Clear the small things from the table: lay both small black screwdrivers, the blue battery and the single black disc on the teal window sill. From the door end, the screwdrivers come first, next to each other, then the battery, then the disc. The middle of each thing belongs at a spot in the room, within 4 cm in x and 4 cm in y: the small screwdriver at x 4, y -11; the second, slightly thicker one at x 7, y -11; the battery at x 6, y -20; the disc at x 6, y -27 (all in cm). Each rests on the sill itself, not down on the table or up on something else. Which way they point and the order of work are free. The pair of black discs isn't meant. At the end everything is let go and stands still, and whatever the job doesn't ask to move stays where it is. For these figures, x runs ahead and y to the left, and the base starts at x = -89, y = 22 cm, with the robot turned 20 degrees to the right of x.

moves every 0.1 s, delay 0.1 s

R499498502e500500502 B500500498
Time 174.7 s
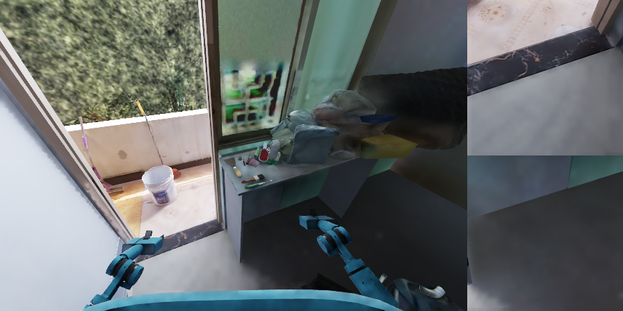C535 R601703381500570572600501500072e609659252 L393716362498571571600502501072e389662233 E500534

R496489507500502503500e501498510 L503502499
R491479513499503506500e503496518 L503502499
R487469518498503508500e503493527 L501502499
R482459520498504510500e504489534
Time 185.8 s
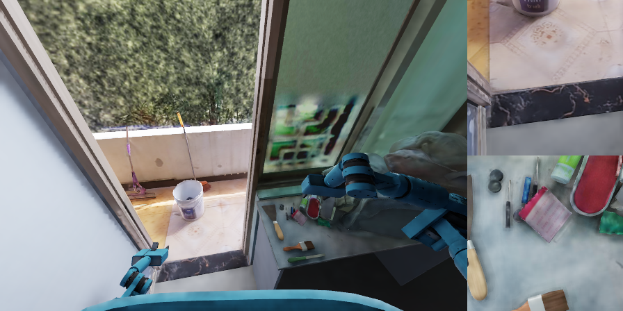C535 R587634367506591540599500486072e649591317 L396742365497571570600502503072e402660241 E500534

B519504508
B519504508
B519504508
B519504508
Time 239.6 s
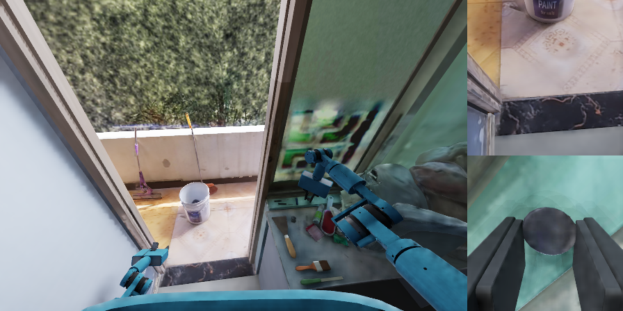C534 R602681397500600500576500435021e608608322 L393744363497571571600502502072e398662239 E500534

R500507500
R500504500
R500502500
R500501500499499500516
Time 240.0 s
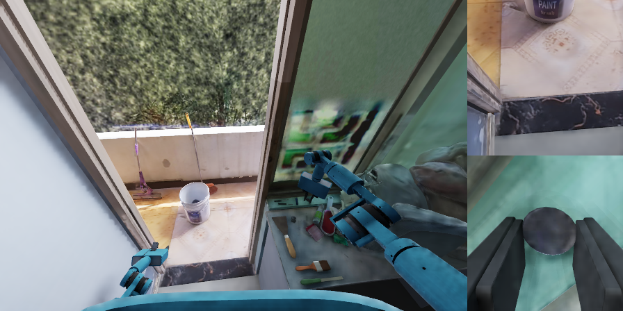C534 R602683398500600500576500435021e607607323 L393744363497571571600502502072e398662239 E500534

R500501500499499500516
R499500500500500500507
hold
hold
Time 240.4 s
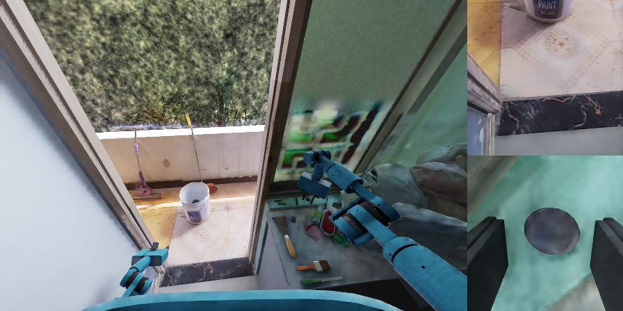C534 R602684398499600500577500436036e606606323 L393744363497571571600502502072e398662239 E500534

hold
R500494500
R500488500
R500487500
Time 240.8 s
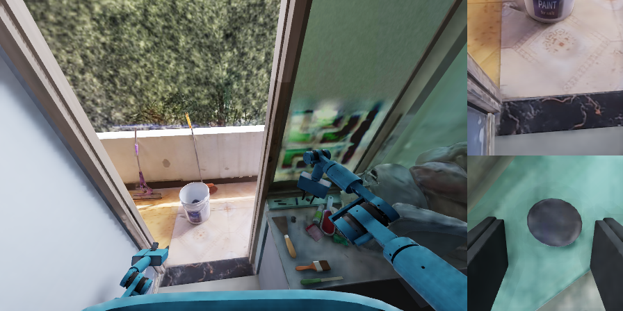C534 R601682397500600499577500436036e606606323 L393744363497571571600502502072e398662239 E500534

R499487498
R498487497
R499489497
R500495499
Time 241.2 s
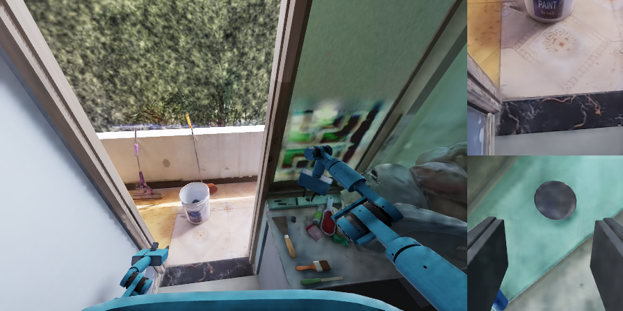C534 R601676397500600500577500436036e608606323 L393744363497571571600502502072e398662239 E500534

hold
hold
hold
R499494497500500500506
R499489494500500500506
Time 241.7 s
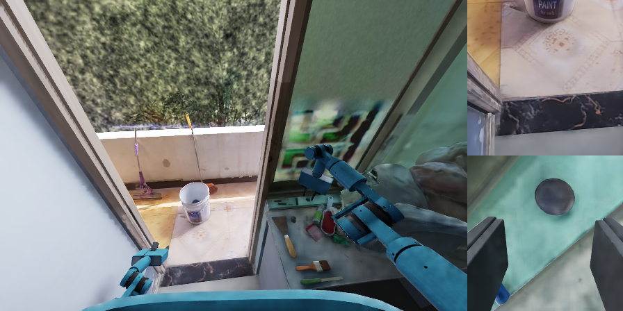C534 R601675396500600500577500436038e609607323 L393744363497571571600502502072e398662239 E500534

R500488495
R500491496
R500491496500500500513
R499489495500500500513
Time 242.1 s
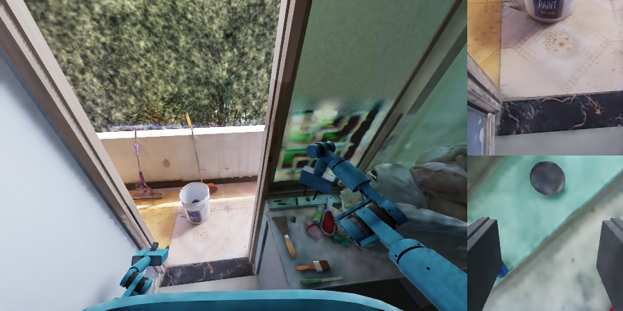C534 R600670394500600500577500436046e611608322 L393744363497571571600502502072e398662239 E500534

R499487495
R500487495
R500488495
R499488494
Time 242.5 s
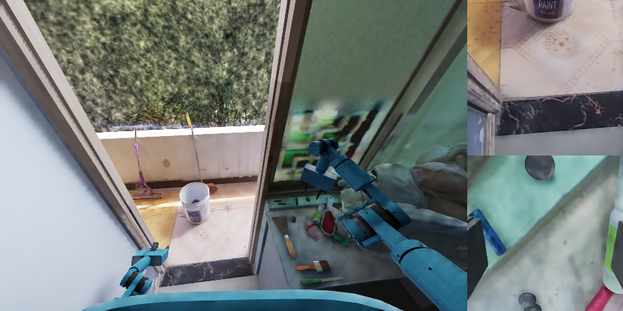C534 R600665392500600500577500436055e613608321 L393744363497571571600502502072e398662239 E500534

R499488495
R499488495501500500512
R499487495501500500512
R500488495
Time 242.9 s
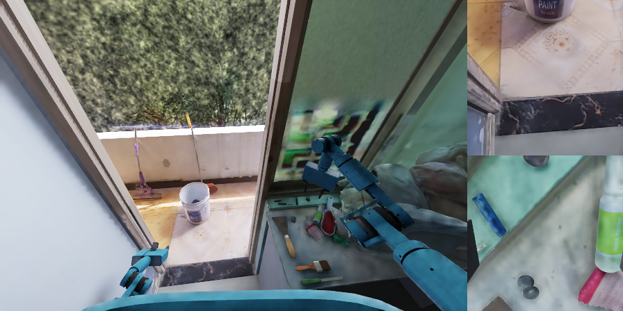C534 R600660389500600500577500436064e615609321 L393744363497571571600502502072e398662239 E500534

R499488495
R499487495e496501501
R499488494e496501501
R498489495
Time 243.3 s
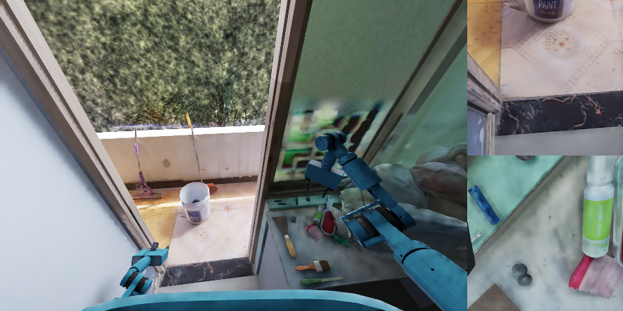C534 R601655387500600500576500435066e616609320 L393744363497571571600502502072e398662239 E500534

R500489496500500500506
R499488495500500500506
R499487495
R500492497
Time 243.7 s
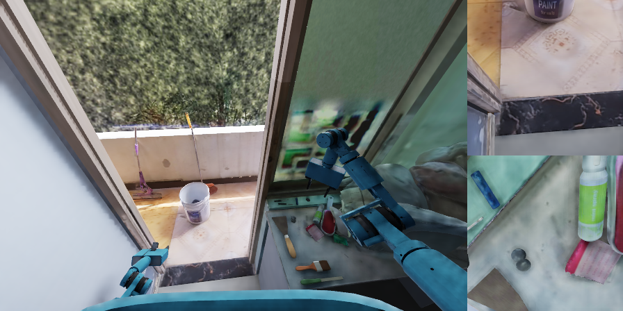C534 R600650384500600500577500436072e616609320 L393744363497571571600502502072e398662239 E500534

R500497499
hold
hold
hold
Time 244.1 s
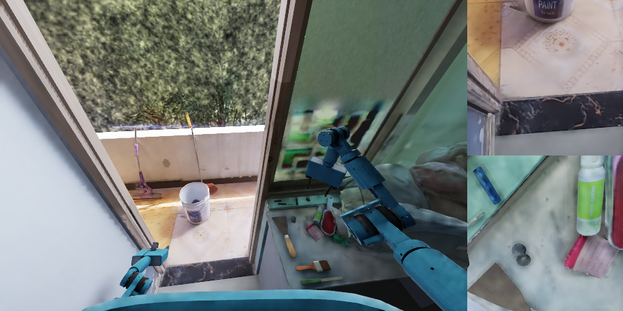C534 R599649383500600500577500436072e616609321 L393744363497571571600502502072e398662239 E500534

hold
hold
hold
hold
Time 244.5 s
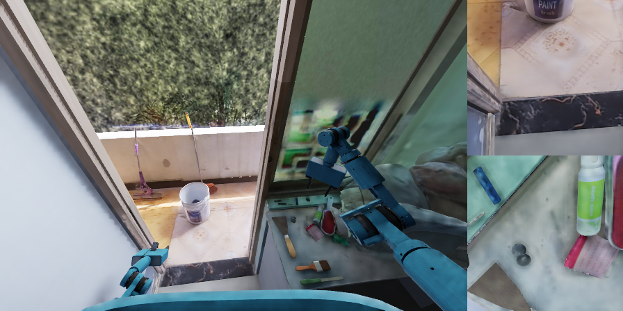C534 R599649383500600500577500436072e616609321 L393744363497571571600502502072e398662239 E500534

hold
hold
hold
hold
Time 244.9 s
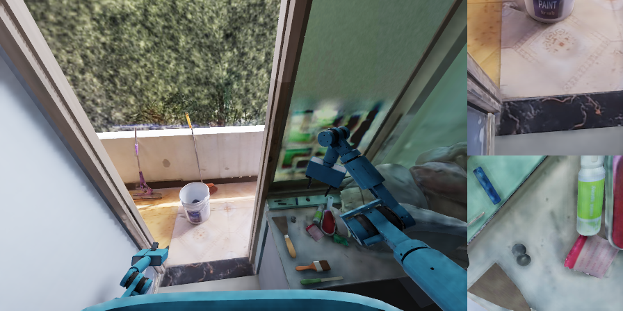C534 R599649383500600500577500436072e616609321 L393744363497571571600502502072e398662239 E500534

hold
hold
hold
hold
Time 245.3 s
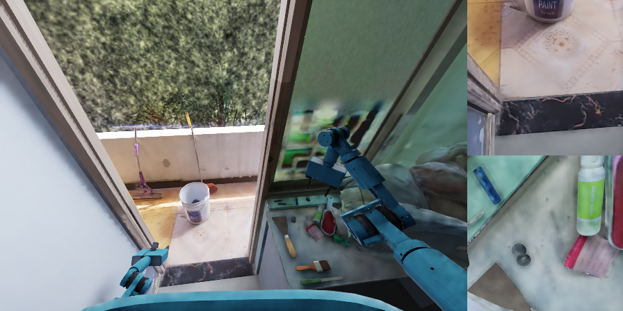C534 R599649383500600500577500436072e616609321 L393744363497571571600502502072e398662239 E500534

done
